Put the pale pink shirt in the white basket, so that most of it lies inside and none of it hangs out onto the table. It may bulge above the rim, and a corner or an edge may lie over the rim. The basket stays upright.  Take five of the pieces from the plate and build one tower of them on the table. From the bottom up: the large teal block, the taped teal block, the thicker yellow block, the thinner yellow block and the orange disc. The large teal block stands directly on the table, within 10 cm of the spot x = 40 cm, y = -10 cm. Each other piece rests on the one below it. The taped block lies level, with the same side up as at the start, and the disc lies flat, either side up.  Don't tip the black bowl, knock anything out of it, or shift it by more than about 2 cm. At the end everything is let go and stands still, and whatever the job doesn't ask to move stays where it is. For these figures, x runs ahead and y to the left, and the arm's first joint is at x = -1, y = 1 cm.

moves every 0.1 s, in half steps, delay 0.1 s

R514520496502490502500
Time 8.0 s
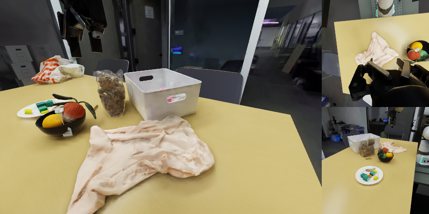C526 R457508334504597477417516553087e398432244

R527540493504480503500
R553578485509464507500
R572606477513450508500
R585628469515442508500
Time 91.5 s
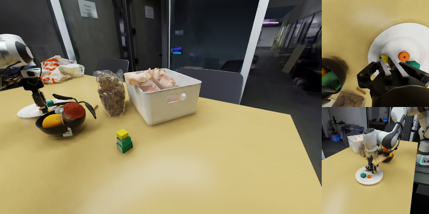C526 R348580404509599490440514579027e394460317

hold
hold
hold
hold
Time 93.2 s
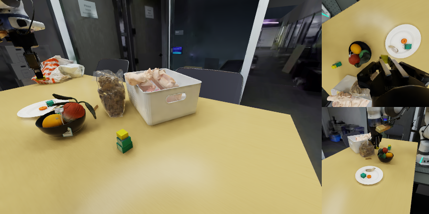C526 R375531393508599489438514577027e401438287

R667494382511490505490
R665504386513490504490
R663506389513492504490
R659508389515492504490
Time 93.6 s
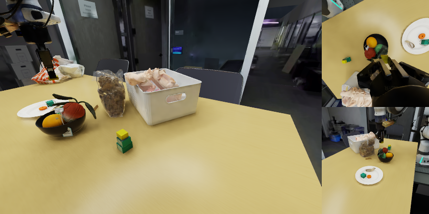C526 R398530380507599489435513575027e404433270

R656506394515492504490
R654508396515490504490
R652510398515490504490
R651520402517490504490
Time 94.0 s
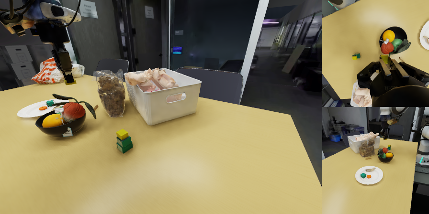C526 R423530365505600491433510574027e404431255

R651528404517490504490
R650546409514490500490e485508443
R648562411514490498490e492504465
R633584423512490497490
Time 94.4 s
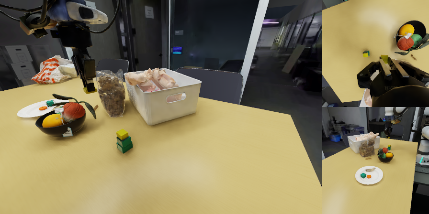C526 R449535349500600496431503572027e405432246

R620600430509490495490
R592602448507490495490
R572600463505492493490
R546594482505494493490
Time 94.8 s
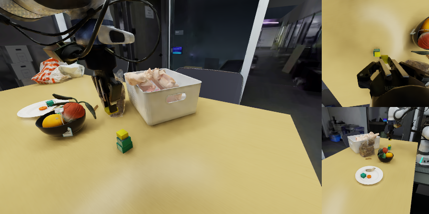C526 R464549339498600499429500571027e407432248

R529590492505494491490
R518572498503494492490
R514558500503494494490
R514534500503496494490
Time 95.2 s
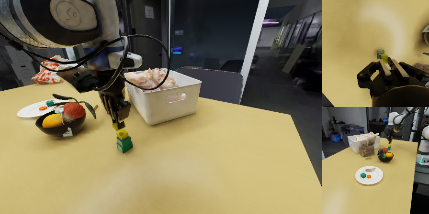C526 R466559338499600499429500570027e410431254

R514518502505496493490
R512508502505496493490
R510502501505496493490
R510502501505496493490
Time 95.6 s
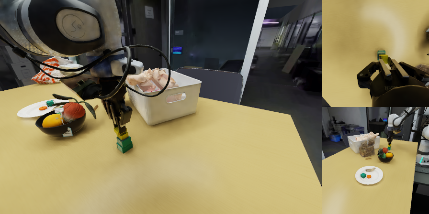C526 R467562338499600498429501570027e411431256

R510502501505496493490
R508502499505496495490
R505502495
R501500496
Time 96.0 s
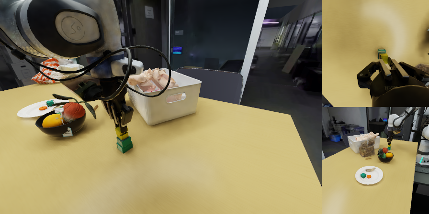C526 R468563339501600500428501569026e411431256

R499496496
R498496498
R498496498
hold
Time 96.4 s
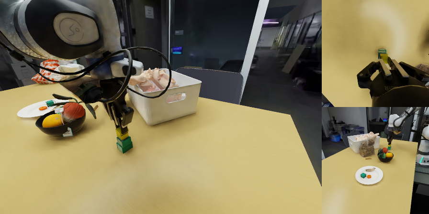C526 R468563338502600501427500569026e411431256

hold
hold
hold
hold
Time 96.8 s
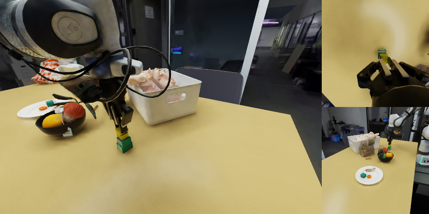C526 R468562338502600501427500569026e411431255

hold
R500500500498500500520
R500500500498500500520
R500500500498500500520
R500500500498500500514
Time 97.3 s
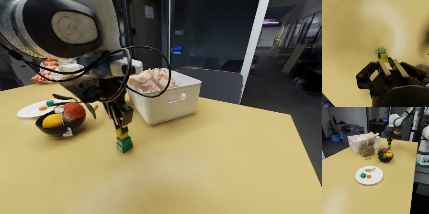C526 R468562338502600501427500569037e411431255

R500500500498500500505
hold
hold
hold
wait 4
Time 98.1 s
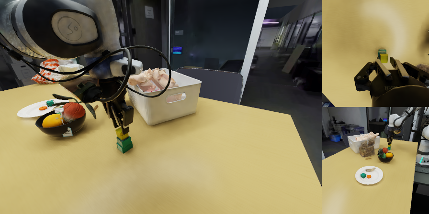C526 R468562338502600501427501569047e411431255

R500474502
R500448502
R489410509
R476380517
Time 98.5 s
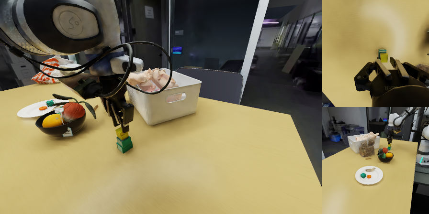C526 R468558338501600499427501568047e409431253

R438368536504502498505
R404368552504502498505
R368390571504502499508
R345412584
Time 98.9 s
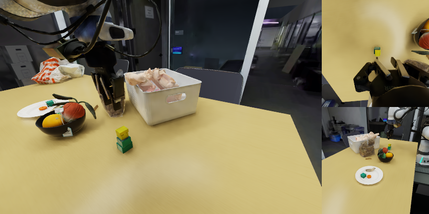C526 R459539344503600500427503568052e404432245

R332440592
R329460596501504506500
R329480598501504506500
R329490602499504506500
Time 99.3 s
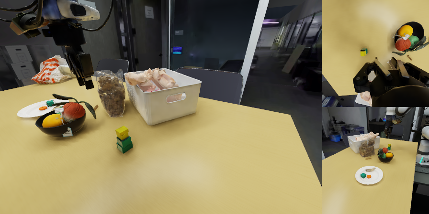C526 R438531356504600501426503568056e402432244

R330500604499504508500
R328506606499504508500
R326508609497504508500
R324510611497504508500
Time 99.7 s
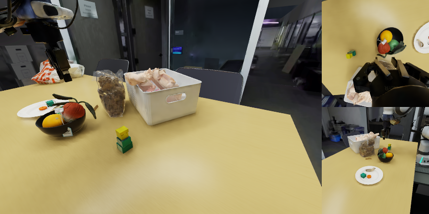C526 R414529369505600502426503568056e402432252

R324510611497504508500
R324512611497504508500
R326522611495504507500
R330530610495504505500
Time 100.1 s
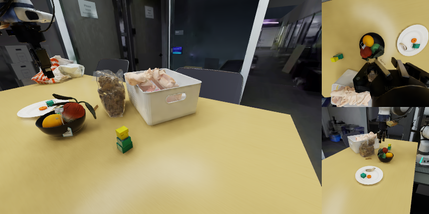C526 R385529385503600502426501568056e402433268

R334550610495504505500
R336566609495504505500
R344590604495504505500
R349610600495504505500
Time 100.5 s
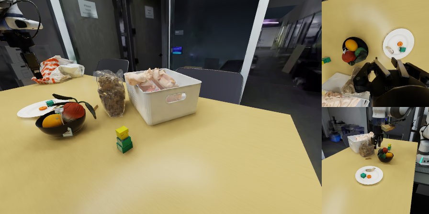C526 R362536399503600502427501568056e400438288

R360630592497504504500
R368642587
R385640579
R400634571
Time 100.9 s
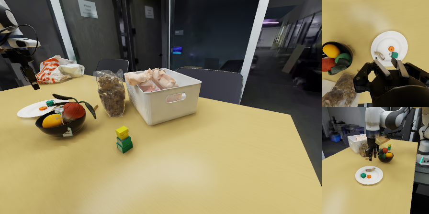C526 R347551407503600499427503568056e397448304

R428616555
R449598543
R468564530
R477536523
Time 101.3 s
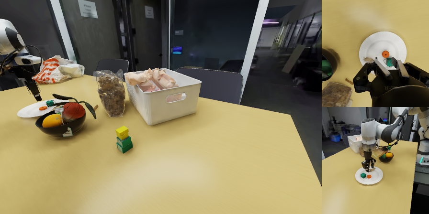C526 R338569414502600498427503568056e393459316

R482516516
R483510512
R483510508
R485512506
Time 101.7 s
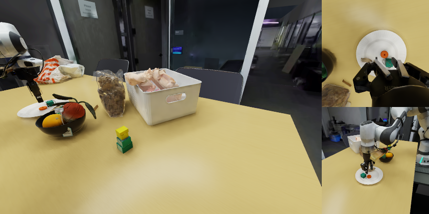C526 R337569415502600499427502569056e392461318

R486512504
R490512503
R494508503
hold
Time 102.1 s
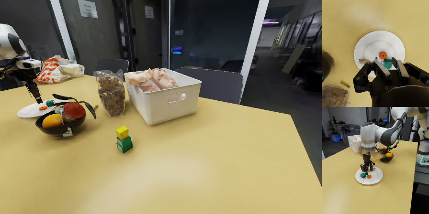C526 R335571416502600500428501569056e391462318

hold
hold
hold
hold
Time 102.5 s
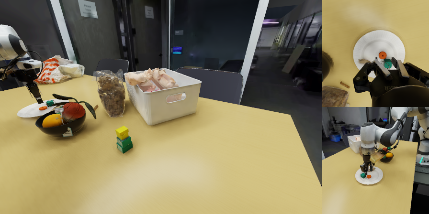C526 R335571416501600500428501569056e391462318

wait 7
R501516496
R501532496
R501542496
R502546498
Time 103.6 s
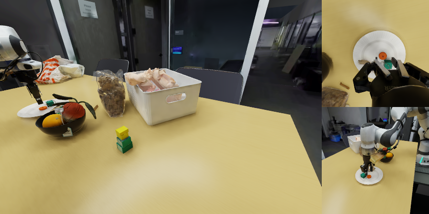C526 R335573415501600499428501569056e391463319

R502542500
R504536499
R504528499
R504522499
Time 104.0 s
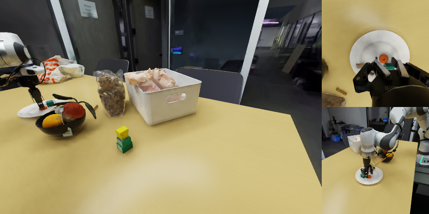C526 R335579415500600498428501570056e390465320

R504514501
R506508501
R506504501
R506502501
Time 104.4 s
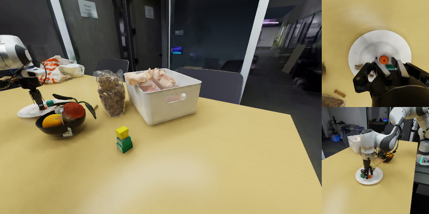C526 R334581415500600499428501570056e390466321

R506502501
R506502501
R506502499
R506502497
R506502497
R506498497
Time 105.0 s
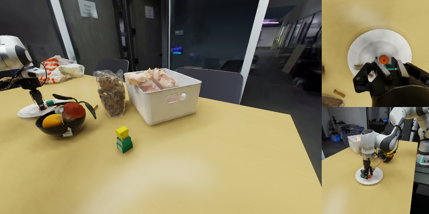C526 R335581416500600500428501569056e390466321

R504496498
R502496498
R502494498
R502496498
R502496498
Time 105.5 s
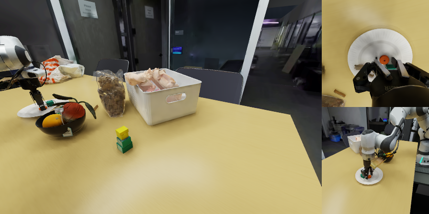C526 R335581416501600500428501569056e390466321

hold
hold
hold
R500502500500500500460
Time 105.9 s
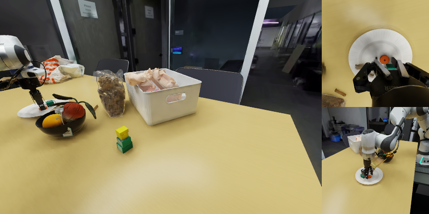C526 R335581415501600500428501569056e390465320

R500502500500500500460
R500500500500500500460
R498500502500500500460
R498500502500500500465
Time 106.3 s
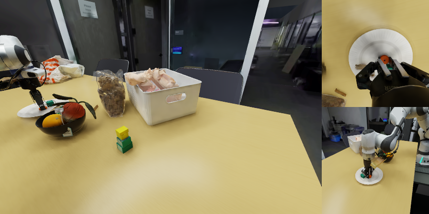C526 R335581415501600500428501569035e390465320

R498500502500500500465
R498500502500500500465
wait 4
R500474502
R500446502
R508406497
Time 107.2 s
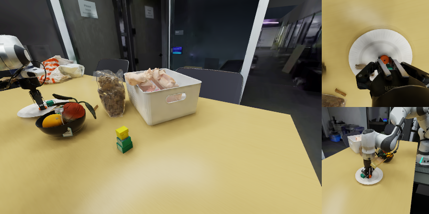C526 R335579416501600501428500569035e390464319

R517376488
R548354462
R573346440492498501490
R601350419490496503490
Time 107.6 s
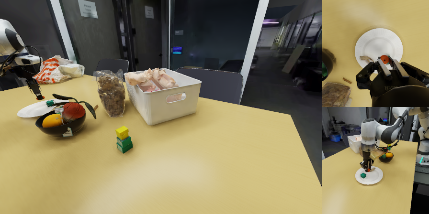C526 R338563417502600504429499570035e392457314

R617356403490496503490
R633376388490494503490
R640392378492494503490
R649420368492494503490
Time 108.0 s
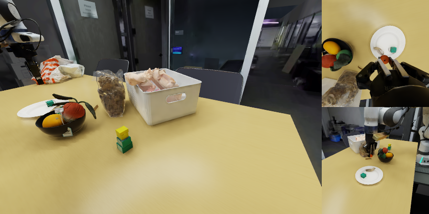C526 R356541409502600503430499571035e398444299

R654440364494494501490
R658464363494494501490
R660478363494494503490
R658490365496494502490
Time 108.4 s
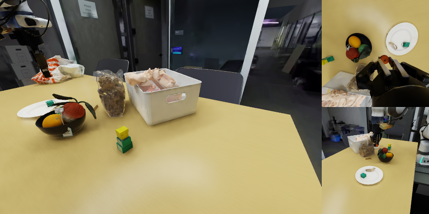C526 R380531394503600502430501571035e402435278

R657498369499492504490
R654500376499492504490
R650502380501492504490
R649502386502492504490
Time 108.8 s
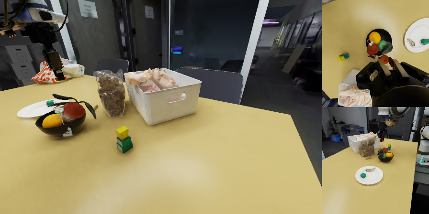C526 R407530376504600499430503571035e404431261

R645504391505492505490
R646508395504492503490
R648514399504492503490
R651528402504492499490
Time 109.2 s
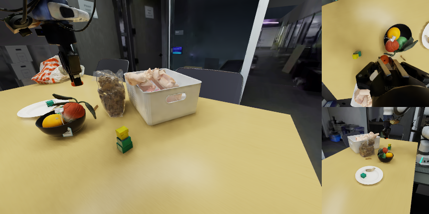C526 R431531360502600499430502572035e404432248

R653540404504492498490
R642564412504490498490
R631582421504490498490
R603588439502490498490
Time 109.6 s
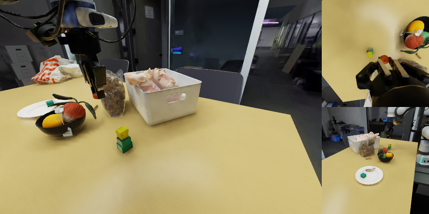C526 R455538345501600501430500572035e404432243

R581588456499492496490
R554586477499492496490
R535586492498492496490
R522572501498492496490
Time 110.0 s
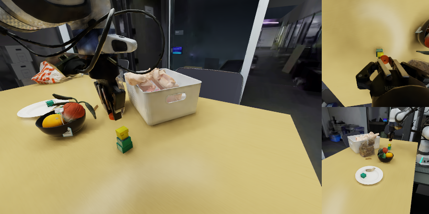C526 R465551337501600502430499572035e407432246

R519558504498492496490
R517534506499492496490
R517516504500492498490
R517504504500492498490
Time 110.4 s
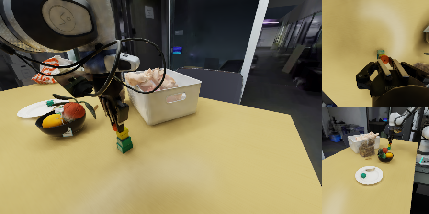C526 R466560337501600501430500571035e409431251

R515500504500492498490
R515498504500492498490
R515498504500492498490
R513498504500494498490
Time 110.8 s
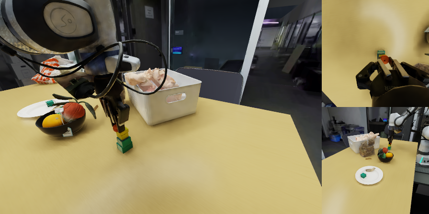C526 R466560337501600501429500570035e410431252

R511500505
R507500505
R505500505
R502500504
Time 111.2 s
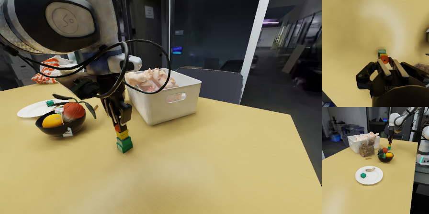C526 R468560337502600501428500569035e410431252

hold
hold
hold
hold
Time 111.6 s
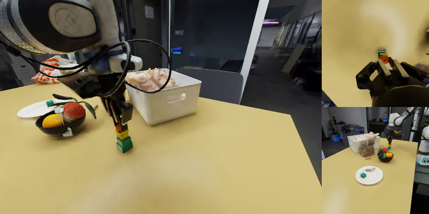C526 R468560338502600501427501569035e410431253

hold
R498498498500502500520
R498498498500502500520
R498498500500500500520
